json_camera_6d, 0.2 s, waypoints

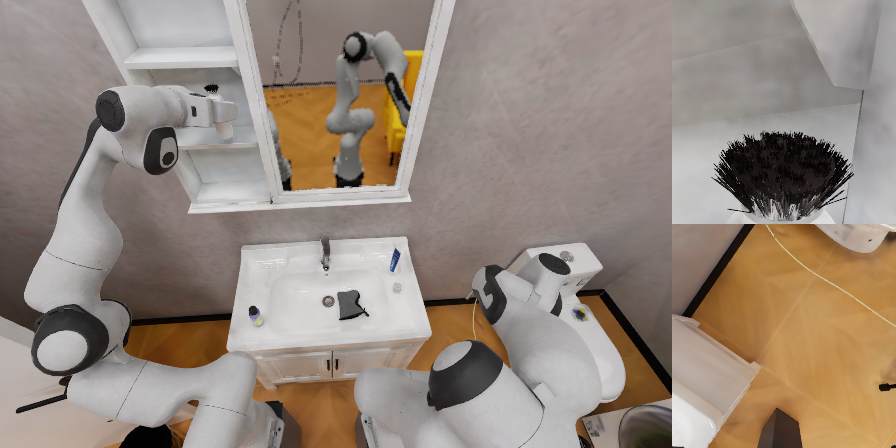R 519 277 887, 0 65 76, 63 59 -51, 78. L -322 -320 759, 32 -41 85, 94 25 -23, 40. Camera 1116, 0 -66 -76
{"right": {"position": [0.519, 0.277, 0.887], "rotation": [0.779, -0.477, 0.407, 0.627, 0.589, -0.510], "gripper": 0.078}, "left": {"position": [-0.322, -0.320, 0.759], "rotation": [0.122, -0.876, -0.468, 0.938, 0.255, -0.233], "gripper": 0.040}}

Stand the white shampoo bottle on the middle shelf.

{"right": {"position": [0.518, 0.277, 0.887], "rotation": [0.779, -0.477, 0.407, 0.627, 0.588, -0.511], "gripper": 0.078}, "left": {"position": [-0.318, -0.331, 0.771], "rotation": [0.132, -0.873, -0.470, 0.929, 0.274, -0.248], "gripper": 0.000}}
